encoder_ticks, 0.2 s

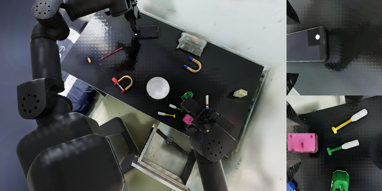R joints -79 -32 79 -106 12 53 94, 458 -69 62, -3 8 -100, 94 33 0, 66. L joints -102 72 -101 -76 -135 -54 52, 497 539 50, 29 -18 -94, 52 86 0, 89. Camera 228 19 808, 11 19 -98, 87 -49 0
1150,1682,2948,837,2183,2646,3117,66,890,2871,899,1182,508,1439,2643,89

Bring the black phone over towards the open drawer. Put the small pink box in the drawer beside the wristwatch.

1136,1682,2959,843,2164,2667,3103,68,890,2871,899,1182,508,1439,2643,90
